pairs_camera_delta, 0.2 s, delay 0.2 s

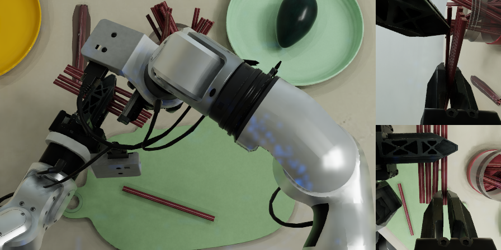R -52 -32 778, -29 18 94, 47 -83 30, 5. L -98 -52 803, 45 -83 33, 1 37 93, 5. Camera 833, -2 -36 -93

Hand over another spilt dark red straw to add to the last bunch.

R: position x=+0 y=+1 z=+0 rotation rx=-0.2 ry=-0.5 rz=+0.1 grip=+12 | L: position x=+0 y=+0 z=+0 rotation rx=+0.1 ry=+0.0 rz=+0.0 grip=-5
